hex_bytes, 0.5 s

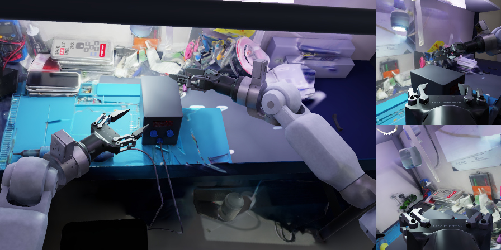R 75 695 701, -85 24 47, 53 42 74, 90. L -28 713 539, 63 17 76, 77 0 -64, 66. Camera 864, 12 80 60, 99 -14 0

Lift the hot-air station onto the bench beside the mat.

8047F981B8087FC8031CB7FB7F680B800800800595
